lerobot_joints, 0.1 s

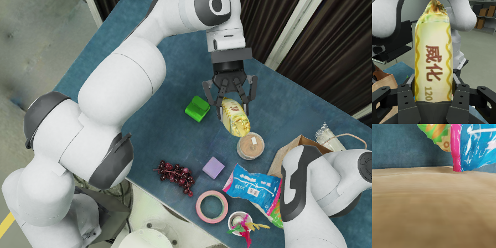R joints -10 8 8 -132 13 138 115, 515 -242 151, -3 17 -99, -14 98 17, 52. L joints -19 24 18 -90 -53 61 90, 472 20 378, -68 -63 -37, -69 73 0, 48. Camera 202 -32 1377, 18 13 -98, 59 -81 0
{"right_j1.pos": -10.0, "right_j2.pos": 8.2, "right_j3.pos": 8.0, "right_j4.pos": -132.1, "right_j5.pos": 12.7, "right_j6.pos": 137.7, "right_j7.pos": 115.0, "right_grip.pos": 61, "left_j1.pos": -18.5, "left_j2.pos": 23.7, "left_j3.pos": 18.1, "left_j4.pos": -90.3, "left_j5.pos": -53.0, "left_j6.pos": 60.7, "left_j7.pos": 89.9, "left_grip.pos": 56}

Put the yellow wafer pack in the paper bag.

{"right_j1.pos": -9.4, "right_j2.pos": 2.0, "right_j3.pos": 7.3, "right_j4.pos": -129.7, "right_j5.pos": 6.6, "right_j6.pos": 130.4, "right_j7.pos": 120.7, "right_grip.pos": 60, "left_j1.pos": -18.5, "left_j2.pos": 23.7, "left_j3.pos": 18.1, "left_j4.pos": -90.3, "left_j5.pos": -53.0, "left_j6.pos": 60.7, "left_j7.pos": 89.9, "left_grip.pos": 56}
